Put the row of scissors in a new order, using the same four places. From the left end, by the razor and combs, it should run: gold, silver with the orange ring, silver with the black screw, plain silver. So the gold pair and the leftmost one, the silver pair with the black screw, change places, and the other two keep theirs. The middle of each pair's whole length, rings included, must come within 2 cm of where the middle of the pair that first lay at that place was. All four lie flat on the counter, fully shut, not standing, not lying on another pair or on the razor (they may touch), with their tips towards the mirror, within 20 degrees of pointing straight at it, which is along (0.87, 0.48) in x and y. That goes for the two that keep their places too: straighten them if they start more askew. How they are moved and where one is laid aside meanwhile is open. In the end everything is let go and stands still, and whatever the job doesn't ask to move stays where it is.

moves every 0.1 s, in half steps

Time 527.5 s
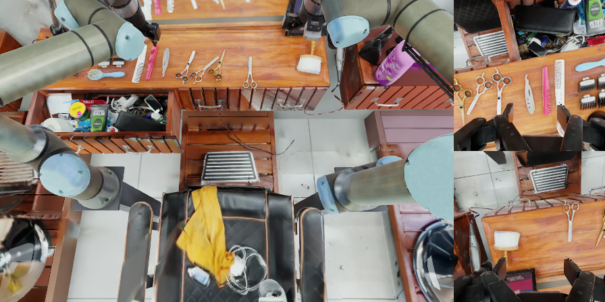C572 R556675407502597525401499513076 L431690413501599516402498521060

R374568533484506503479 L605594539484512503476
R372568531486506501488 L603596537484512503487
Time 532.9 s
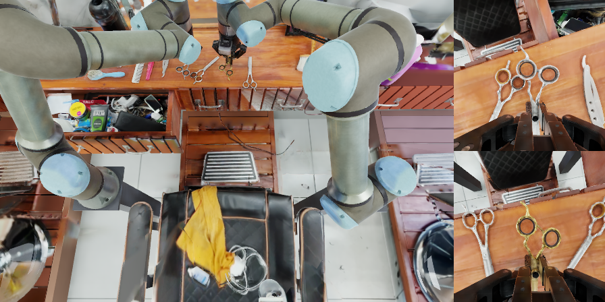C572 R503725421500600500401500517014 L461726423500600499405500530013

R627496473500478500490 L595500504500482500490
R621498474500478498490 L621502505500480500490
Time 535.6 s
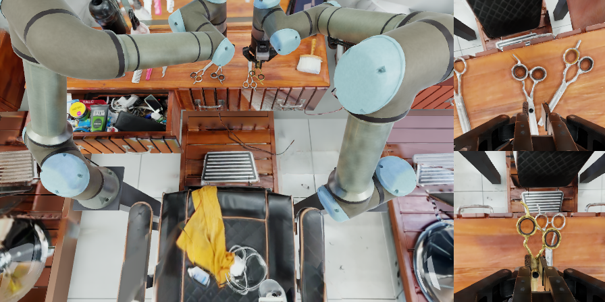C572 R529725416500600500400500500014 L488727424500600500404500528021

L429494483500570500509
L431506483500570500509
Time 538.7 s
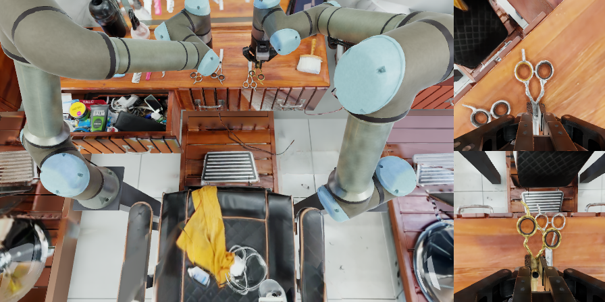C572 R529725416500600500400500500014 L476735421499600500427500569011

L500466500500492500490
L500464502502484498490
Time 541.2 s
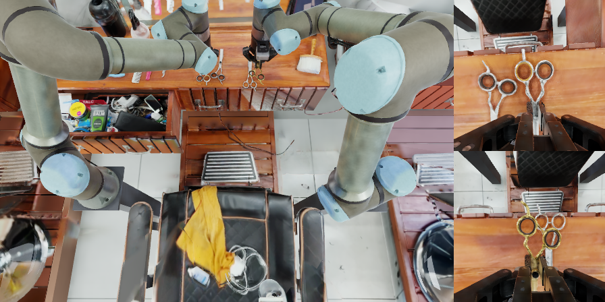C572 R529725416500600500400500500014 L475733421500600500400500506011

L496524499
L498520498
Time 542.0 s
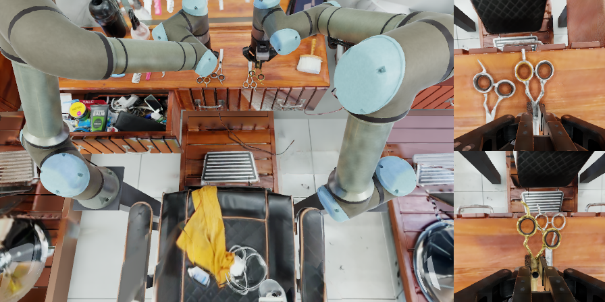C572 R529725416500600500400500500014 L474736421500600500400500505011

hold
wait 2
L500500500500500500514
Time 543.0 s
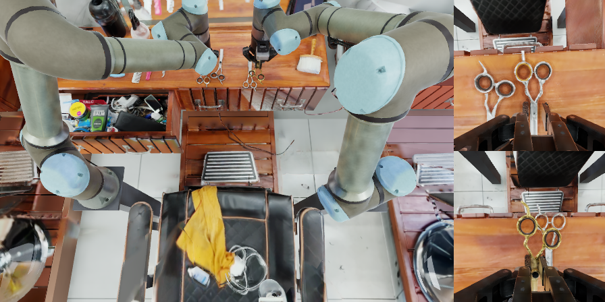C572 R529725416500600500400500500014 L474734420500600499400500505021

R462502503 L469406488
R416500508 L434400474504500499500
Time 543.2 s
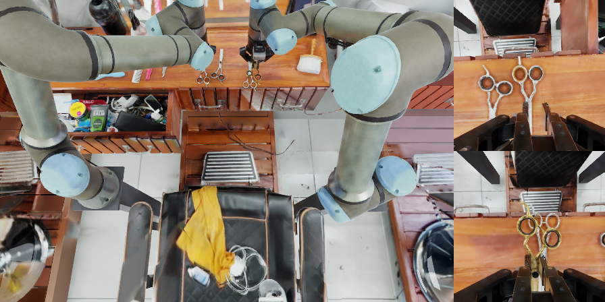C572 R526725416500600500400500500014 L472726419500600499400500505021

R386500512 L410412467
R360502513 L390428458512498500509
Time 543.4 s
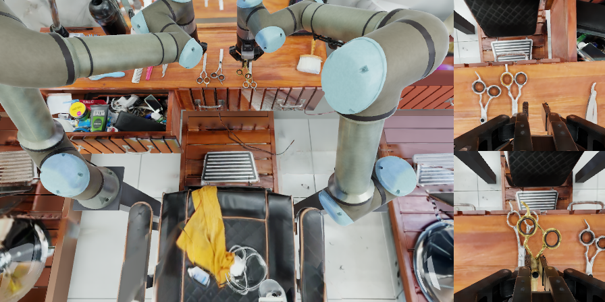C572 R514725417500600500400500500014 L462717415500600501400500505022

R356502512 L388434457516496499509
R350502513500498500490 L383438455526496499534
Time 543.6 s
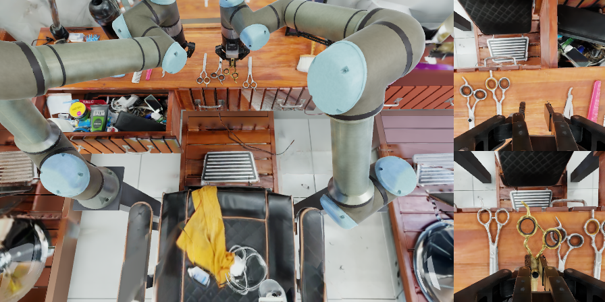C572 R500725419501600500400501500014 L451711411500600507400500504030

R350502513 L384438457529496501526
R350502513 L384438457533494500540
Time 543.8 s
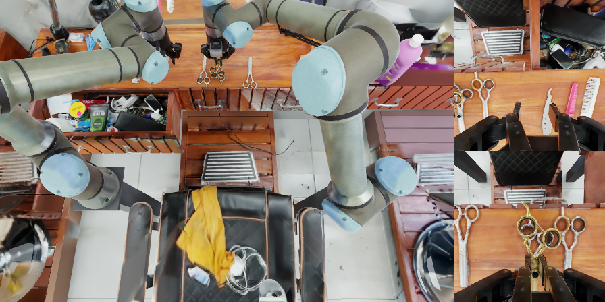C572 R486726420501600500400501499014 L441706407499599517400499502049

R350502513 L388438457535494499537
R360510513 L388438457535494499532
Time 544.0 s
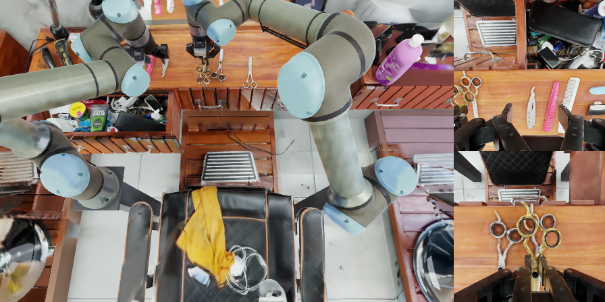C572 R473726421501600500400501499014 L430700403499596527400499500073

R370516511500498500490 L385440455533494500520
R414534507 L397444461529496501508
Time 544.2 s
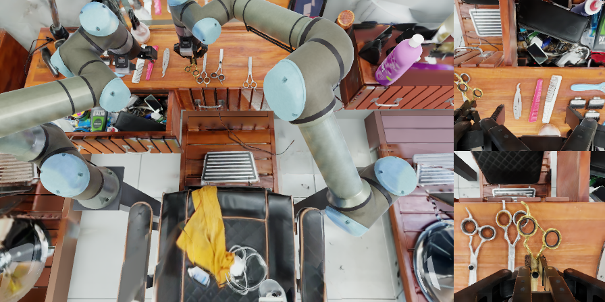C572 R462728422501600500400501498014 L420695399499593537400499498087

R447544502 L405450463526496499500
R484542501 L434464474518498500500
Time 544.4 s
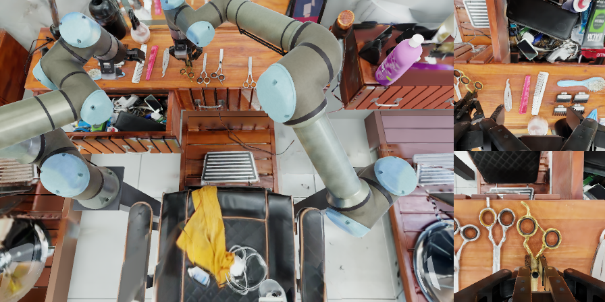C572 R458732422501600500400501498014 L412691396498590544400499497087

R492532500 L453476481514498499500
R498520500 L480488492506498501500
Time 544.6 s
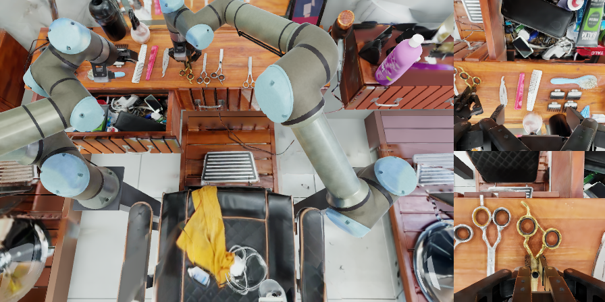C572 R457734422501600500400501498014 L408689394498588547400499497087

R500518500 L491496496
R500508500
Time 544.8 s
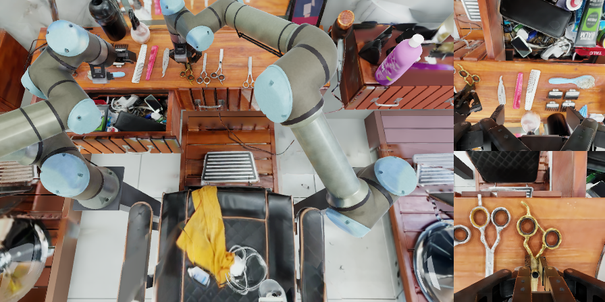C572 R458736422501600500400501498014 L407689394497588548400499496087

hold
hold
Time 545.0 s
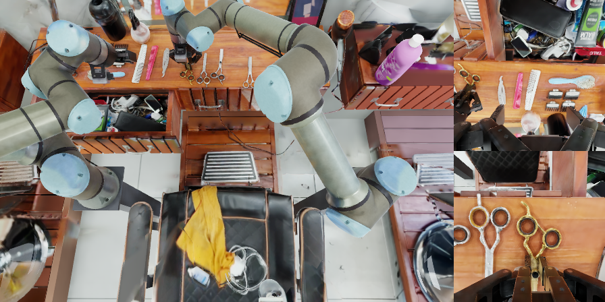C572 R458736422501600500400501498014 L407689394497588548400499496087

hold
hold
R500498500500500502514
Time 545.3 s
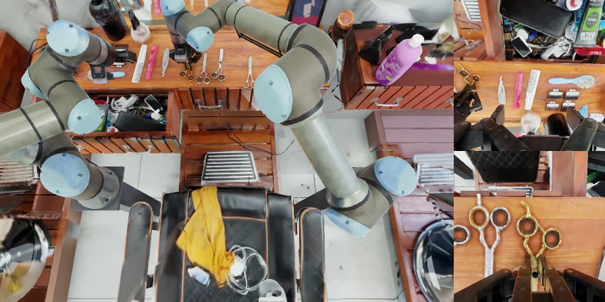C572 R458736422501600500400501498014 L407689394497588548400499496087

R500498500500500502508
R500498500500500500508
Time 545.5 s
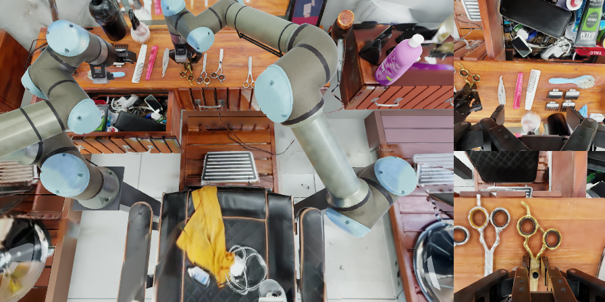C572 R458736422500600500400500498021 L407689394497588548400499496087

hold
R498482502
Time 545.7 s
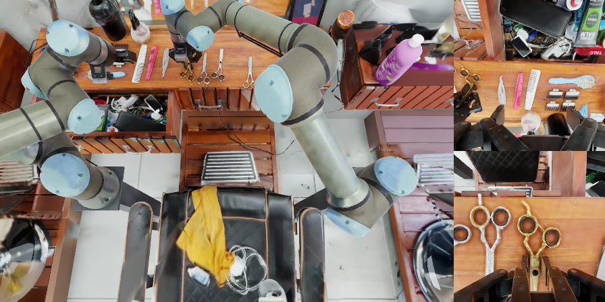C572 R458736423500600500400500498021 L407689394497588548400499496087

R500470498
R510430490
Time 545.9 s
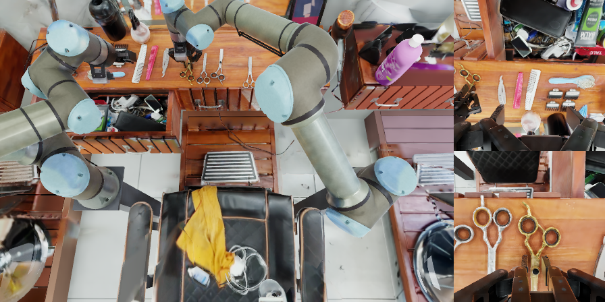C572 R458733422501600500400501498021 L407689394497588548400499496087

R521398482504500501500
R544384465516502501521
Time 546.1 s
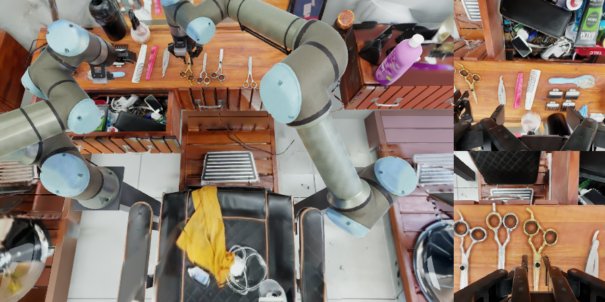C572 R460723420500600502400500498022 L407689394497588548400499496087

R563390455529502501521
R574396443541502500540
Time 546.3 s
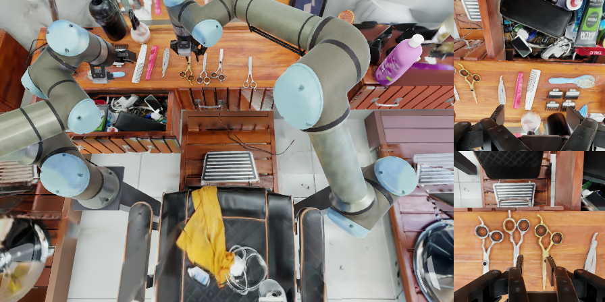C572 R466713416500599512400501499038 L407689394497588548400499496087

R578398440547502499540
R574410443551504498540
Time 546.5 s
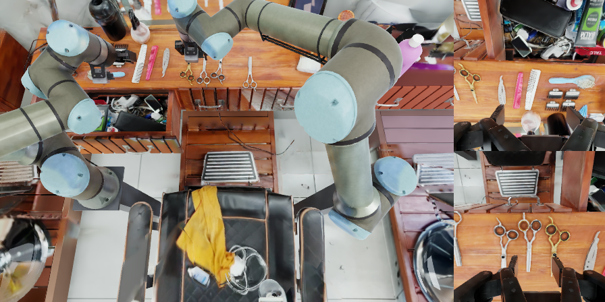C572 R474704410501596527400501500056 L407689394497588548400499496087

R567416448549504499537
R548440464537502501525
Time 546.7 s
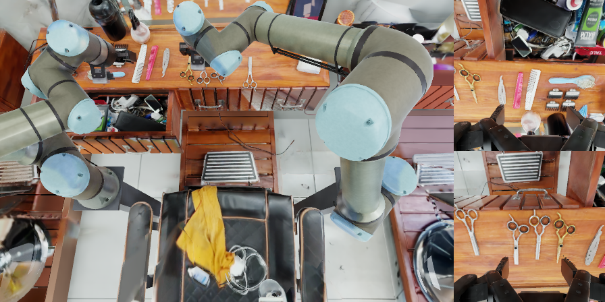C572 R479697406502591541400501501080 L407689394497588548400499496087

R533456473527500501513
R514480489512500500500
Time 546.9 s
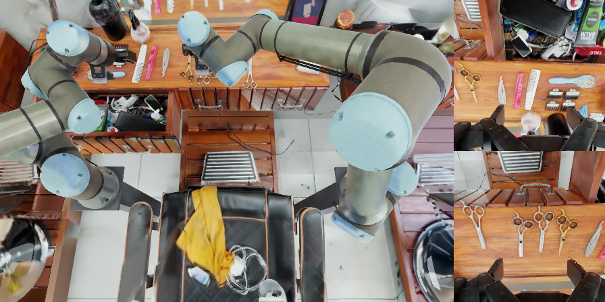C572 R482694404501588547400501501087 L407689394497588548400499496087

R507492493
hold
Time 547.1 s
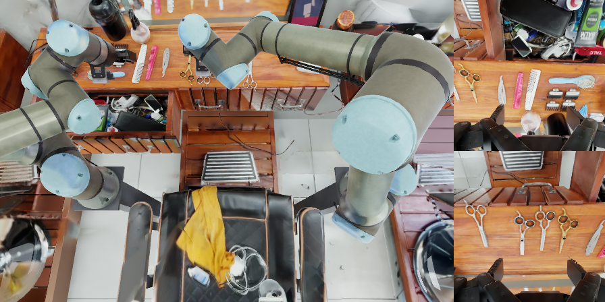C572 R483694404502588548400501501087 L407689394497588548400499496087

hold
hold
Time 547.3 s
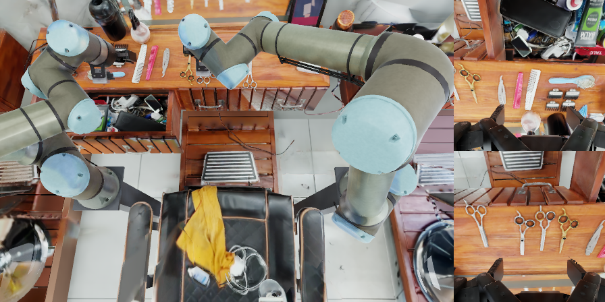C572 R483694404502588548400501501087 L407689394497588548400499496087

hold
hold
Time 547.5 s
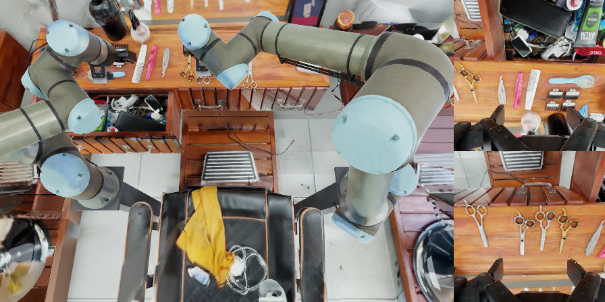C572 R483694404502588548400501501087 L407689394497588548400499496087

hold
hold
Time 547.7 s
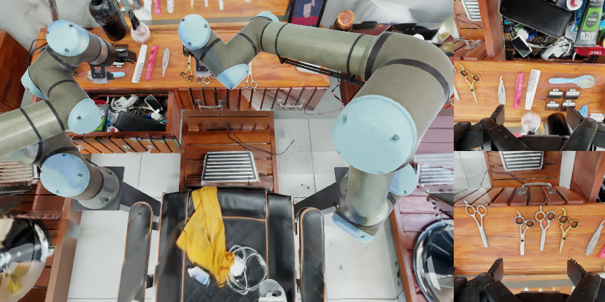C572 R483694404502588548400501501087 L407689394497588548400499496087

hold
hold
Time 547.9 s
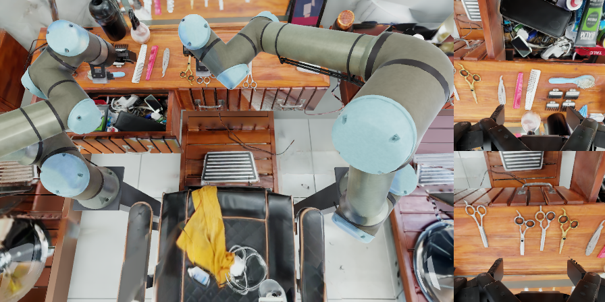C572 R483694404502588548400501501087 L407689394497588548400499496087

hold
hold
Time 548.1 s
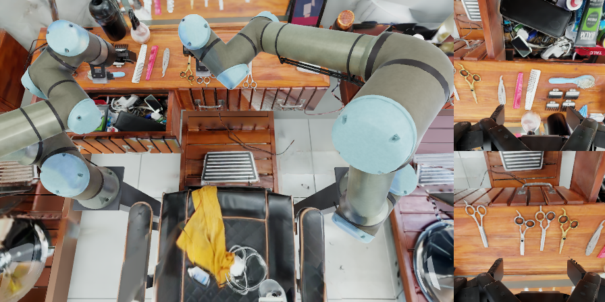C572 R483694404502588548400501501087 L407689394497588548400499496087

hold
hold
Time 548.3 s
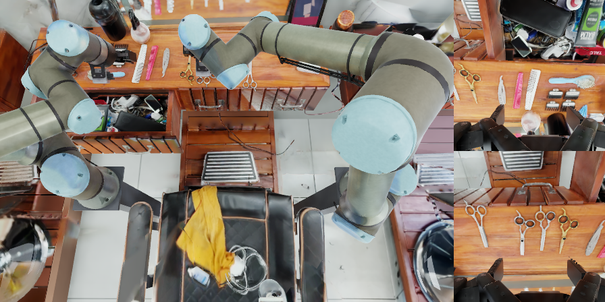C572 R483694404502588548400501501087 L407689394497588548400499496087

done
